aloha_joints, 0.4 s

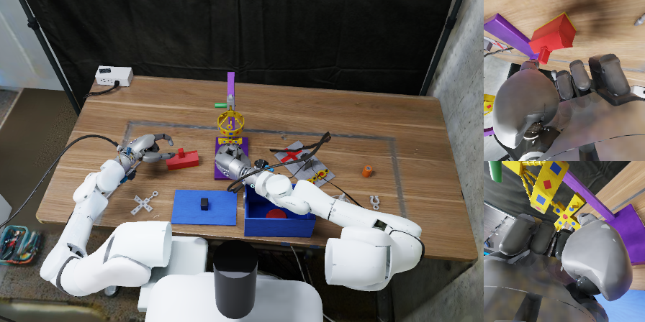R joints -22 -43 -70 -116 -144 13 8, 542 95 165, 96 9 -28, 9 -100 -2, 12, tips 13 -148 235, 17 -171 238, 17 -136 140, 37 -141 133, 51 -143 120. L joints 61 46 4 -82 8 -21 -9, 554 306 100, 27 -72 -64, 94 33 4, 34, tips -38 142 238, -36 184 239, -8 145 143, 13 145 141, 30 153 122. Camera -339 -14 1292, 59 5 -81, 9 -100 1
[1.073, 0.808, 0.071, -1.434, 0.145, -0.371, -0.162, 0.36, -0.038, 0.142, 0.238, -0.036, 0.184, 0.239, -0.008, 0.145, 0.143, 0.013, 0.145, 0.141, 0.030, 0.153, 0.122, -0.381, -0.754, -1.228, -2.023, -2.506, 0.225, 0.141, 0.13, 0.013, -0.148, 0.235, 0.017, -0.171, 0.238, 0.017, -0.136, 0.140, 0.037, -0.141, 0.133, 0.051, -0.143, 0.120]

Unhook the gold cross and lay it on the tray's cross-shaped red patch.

[1.073, 0.808, 0.071, -1.434, 0.145, -0.371, -0.162, 0.37, -0.038, 0.142, 0.238, -0.036, 0.184, 0.239, -0.008, 0.145, 0.143, 0.013, 0.145, 0.141, 0.030, 0.153, 0.122, -0.387, -0.768, -1.226, -2.048, -2.503, 0.232, 0.152, 0.00, 0.013, -0.148, 0.235, 0.017, -0.171, 0.238, 0.017, -0.136, 0.140, 0.037, -0.141, 0.133, 0.051, -0.143, 0.120]
